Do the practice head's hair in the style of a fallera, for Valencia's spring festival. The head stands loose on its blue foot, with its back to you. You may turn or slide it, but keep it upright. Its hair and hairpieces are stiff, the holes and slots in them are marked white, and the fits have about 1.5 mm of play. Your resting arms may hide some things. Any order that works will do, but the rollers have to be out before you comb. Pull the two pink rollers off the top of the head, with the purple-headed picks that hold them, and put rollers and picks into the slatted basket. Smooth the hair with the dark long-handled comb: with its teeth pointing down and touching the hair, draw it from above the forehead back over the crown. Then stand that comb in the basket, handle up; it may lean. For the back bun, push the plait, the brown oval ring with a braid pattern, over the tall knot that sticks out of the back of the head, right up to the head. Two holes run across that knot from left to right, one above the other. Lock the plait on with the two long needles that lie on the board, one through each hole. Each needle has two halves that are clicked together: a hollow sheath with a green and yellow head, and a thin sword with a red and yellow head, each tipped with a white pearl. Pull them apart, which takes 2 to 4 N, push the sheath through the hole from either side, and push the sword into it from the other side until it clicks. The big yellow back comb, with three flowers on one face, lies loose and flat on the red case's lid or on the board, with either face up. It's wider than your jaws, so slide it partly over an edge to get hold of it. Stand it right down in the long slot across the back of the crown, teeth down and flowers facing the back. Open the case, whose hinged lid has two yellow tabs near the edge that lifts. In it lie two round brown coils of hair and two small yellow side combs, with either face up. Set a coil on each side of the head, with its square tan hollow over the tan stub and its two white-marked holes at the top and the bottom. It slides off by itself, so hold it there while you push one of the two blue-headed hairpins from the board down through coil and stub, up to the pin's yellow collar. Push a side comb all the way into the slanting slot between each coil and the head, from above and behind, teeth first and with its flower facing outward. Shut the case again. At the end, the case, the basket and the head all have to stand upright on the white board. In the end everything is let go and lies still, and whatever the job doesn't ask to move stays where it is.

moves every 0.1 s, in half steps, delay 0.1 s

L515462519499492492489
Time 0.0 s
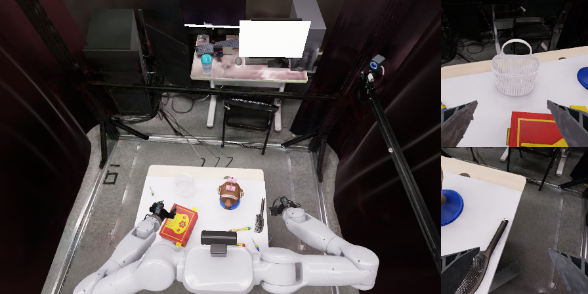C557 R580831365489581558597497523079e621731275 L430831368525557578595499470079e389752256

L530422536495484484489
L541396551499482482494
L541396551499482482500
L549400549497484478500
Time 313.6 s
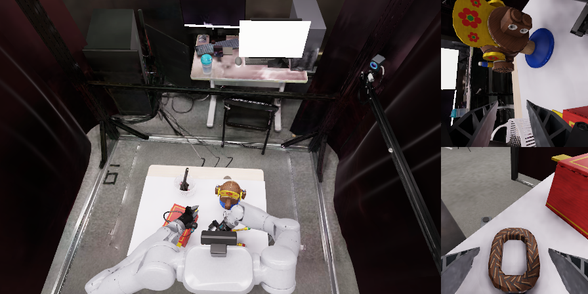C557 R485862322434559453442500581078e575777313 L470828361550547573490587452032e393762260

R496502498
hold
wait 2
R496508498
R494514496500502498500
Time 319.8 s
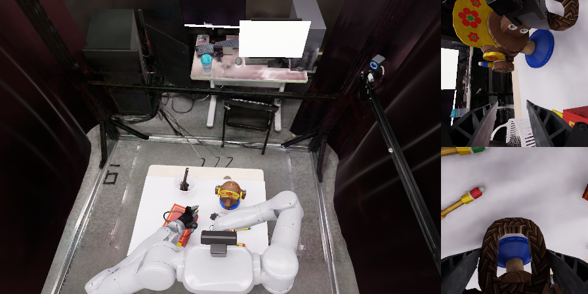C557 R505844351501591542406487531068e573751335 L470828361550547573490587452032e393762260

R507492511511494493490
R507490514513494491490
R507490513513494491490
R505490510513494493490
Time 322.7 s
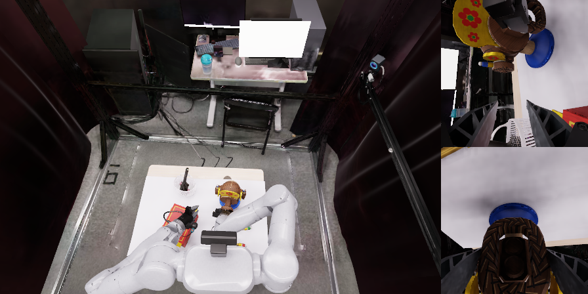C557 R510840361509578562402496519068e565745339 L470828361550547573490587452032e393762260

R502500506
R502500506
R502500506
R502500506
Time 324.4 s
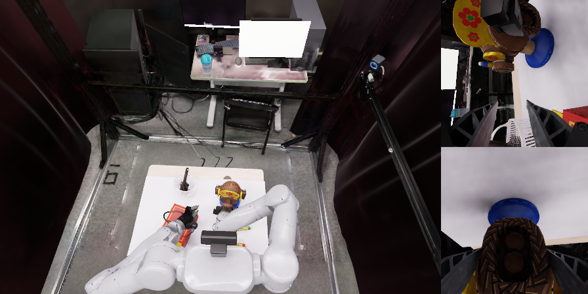C557 R511840365509578562402495519068e567744339 L470828361550547573490587452032e393762260

R501500510
R501500508
R501500508
R501500510
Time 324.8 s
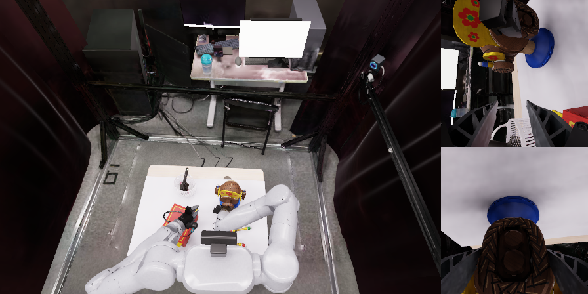C557 R511840366508578562402495519068e567744339 L470828361550547573490587452032e393762260

R503500510
R503500508
R501500508
R501500508
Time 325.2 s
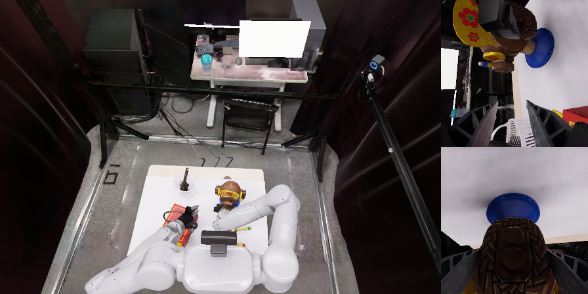C557 R511840368508578562402495519068e568744339 L470828361550547573490587452032e393762260

R503500510
R503500508
R503500508
R501500508
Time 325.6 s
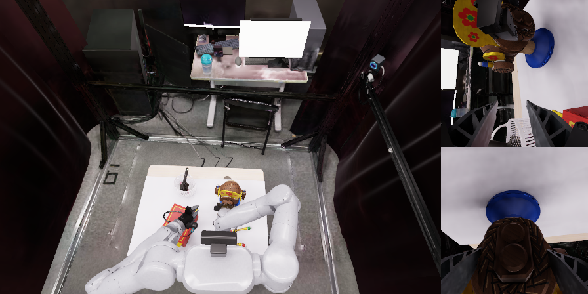C557 R512840370508578562402495519068e568744339 L470828361550547573490587452032e393762260

R503500510
R501500508
R503500508
R501500508
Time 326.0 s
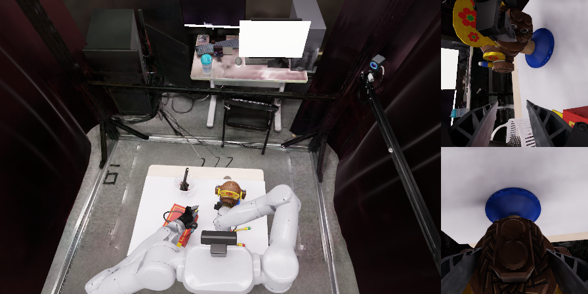C557 R512840371508578562402495519068e569744338 L470828361550547573490587452032e393762260

R502500506
R502500506
R502500506
R502500504
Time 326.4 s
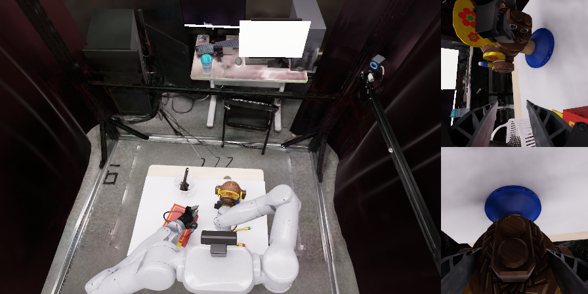C557 R512840372508578562402495519068e569744338 L470828361550547573490587452032e393762260

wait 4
R502500504
hold
hold
R500500500
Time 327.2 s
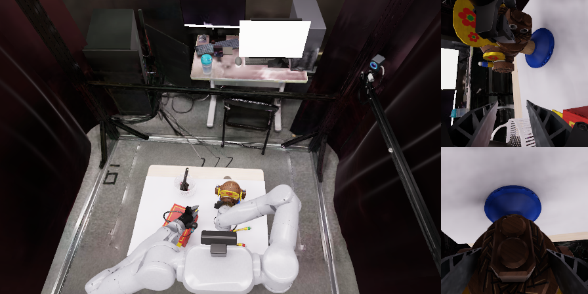C557 R512840373508578561402495519068e569744338 L470828361550546573490587452032e393762260

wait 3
R500500500500500500514
R500500500500500500512
R500500500500500500510
hold
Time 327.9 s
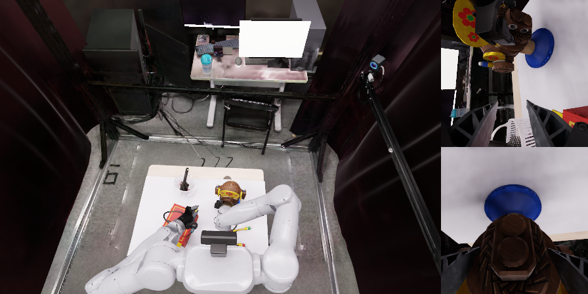C557 R512840373508578562402495520078e569744338 L470828361550546573490587452032e393762260

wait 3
R497482484
R496464470
R497450454496502504500
R504444442491508507500
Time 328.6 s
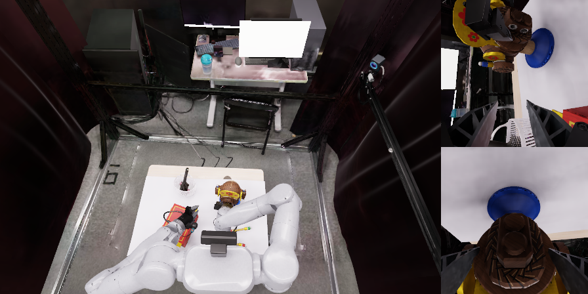C557 R512836369509579561402495520078e570741339 L470828361550546573490587452032e393762260

R507458452491510507460
R508476470493508508460e516478499
R510486475493508508468e516482497
R510486477494506506488
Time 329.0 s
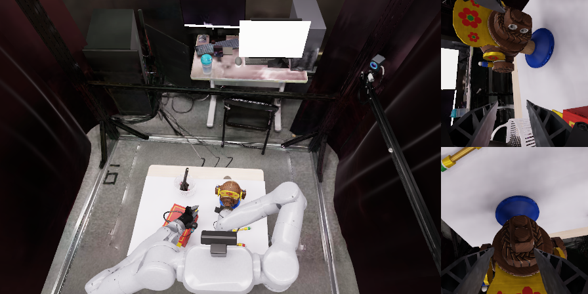C557 R513828360508582556404491527041e574737338 L470828361550546573490587452032e393762260

R508486474492506505500
R508484474491508507500
R507490482496506506500
R513498483491510507500
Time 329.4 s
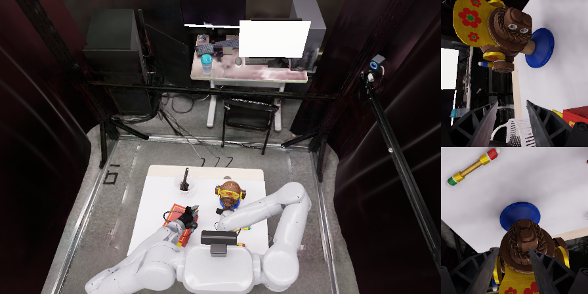C557 R514826355506585552406488532033e578735337 L470828361550546573490587452032e393762260

R518504477487514511500
R520506473485518513500
R520514477483518515500
R519518483485518515500
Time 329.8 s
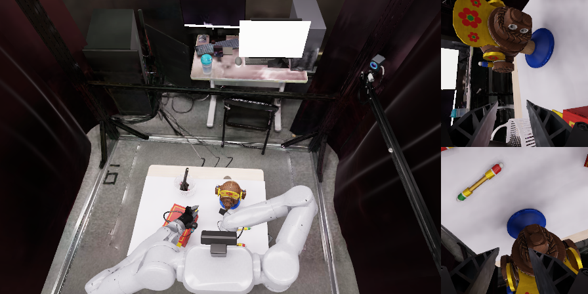C557 R517826351503590543412483543033e586737332 L470828361550546573490587452032e393762260

R523522485485518513500
R521524487485516513500
R521526491485516513500
R520528493485516511500
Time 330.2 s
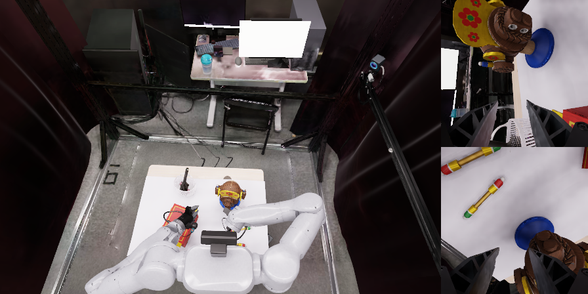C557 R521830349499594534418479554033e593740327 L470828361550546573490587452032e393762260

R516520495489512507500
R514520495489512509500
R514524493487514511500
R520526493487516511500
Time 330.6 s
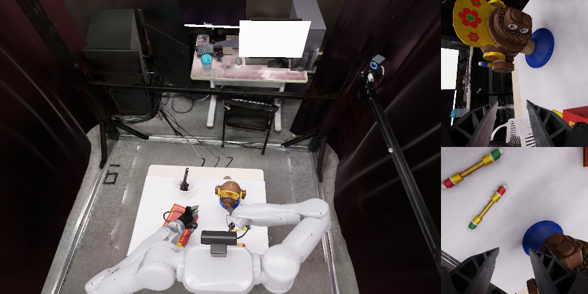C557 R523834348495596527425478562033e598743322 L470828361550546573490587452032e393762260

R516520493489512509500
R516520493489512509500
R516524493487514511500
R520528493485516511500
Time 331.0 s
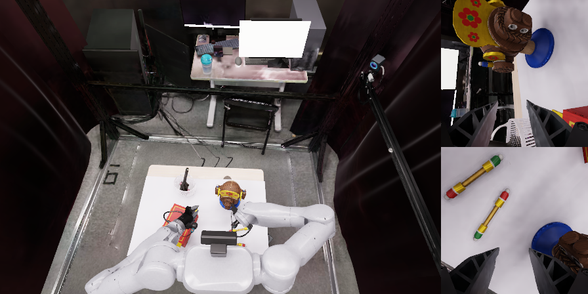C557 R526838347489597520433478571033e602745317 L470828361550546573490587452032e393762260

R516522495489512507500
R514520495489512509500
R513522493487512511500
R520526495487516511500
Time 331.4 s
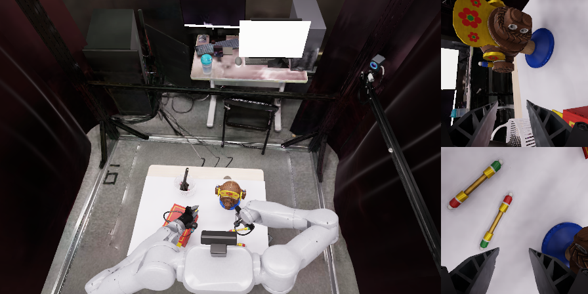C557 R529842347483598513441480578033e604746313 L470828361550546573490587452032e393762260

R514522495489512509500
R516522495489512507500
R514524495487514511500
R518526495487516513500
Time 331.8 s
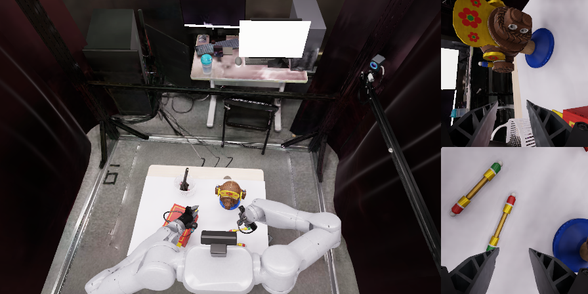C557 R531846346477597507450482585033e606747309 L470828361550546573490587452032e393762260

R516520495491512507500
R516520493489512507500
R513522493487512511500
R518526497489514509500
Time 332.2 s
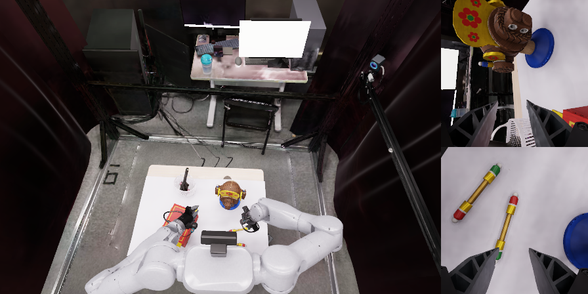C557 R534850345470595502459486590033e608748307 L470828361550546573490587452032e393762260

R514522497489512509500
R512520495489510509500
R512518497491510507500
R510516495491510507500
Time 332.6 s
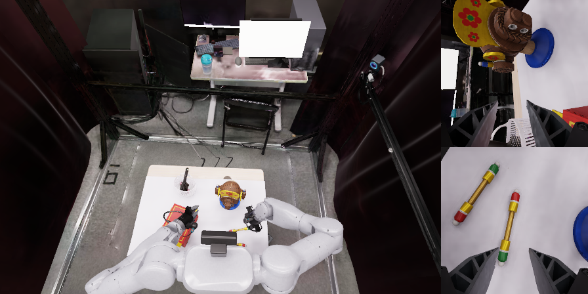C557 R537854345464593497467490594033e608750305 L470828361550546573490587452032e393762260

R508514497494508506500
R510514497494508506500
R506512496494508506500
R506510496496506504500
